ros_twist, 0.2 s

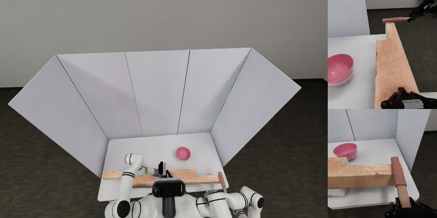R 102 -479 161, 71 -2 -70, -2 -100 0, 24. L 253 -53 157, -2 -71 -70, -100 2 0, 0. Camera -77 34 1421, 66 -4 -75, -5 -100 1

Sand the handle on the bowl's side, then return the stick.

right_twist: {linear: {x: -0.001, y: 0.032, z: 0.002}, angular: {x: 0.00, y: -0.01, z: 0.00}}
right_gripper: {position: 0.000}
left_twist: {linear: {x: 0.000, y: 0.003, z: 0.000}, angular: {x: 0.00, y: 0.00, z: 0.00}}
left_gripper: {position: 0.000}
